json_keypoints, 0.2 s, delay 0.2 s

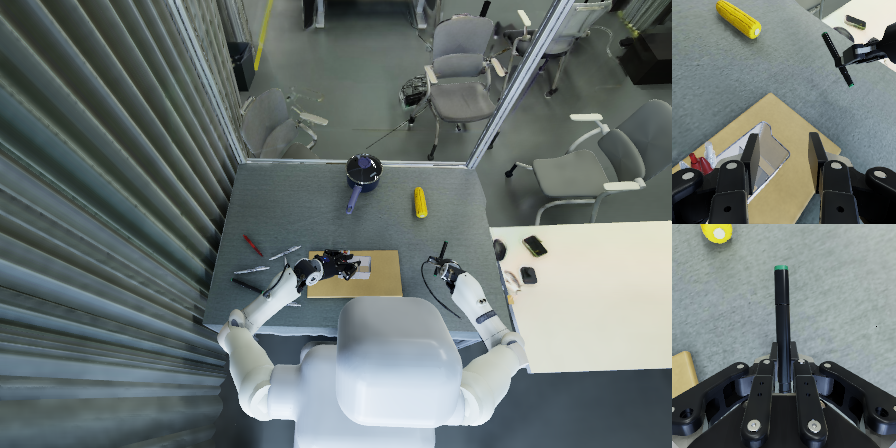R 466 -332 84, 56 -8 -83, -36 -92 -15, 14. L 408 12 227, 41 -72 -56, -74 -62 25, 38. Camera 2 47 1259, 47 3 -88, 3 -100 -2
{"right": {"points": [399.0, -322.1, 182.6, 472.2, -316.1, 86.1, 459.9, -347.6, 80.9]}, "left": {"points": [358.1, 98.1, 294.5, 386.4, -5.7, 234.1, 429.0, 30.3, 219.7]}}

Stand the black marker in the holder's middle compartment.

{"right": {"points": [342.4, -298.1, 180.8, 428.6, -279.2, 98.9, 426.6, -298.6, 94.8]}, "left": {"points": [354.2, 65.6, 298.8, 379.7, -41.9, 243.8, 421.6, -6.9, 225.0]}}
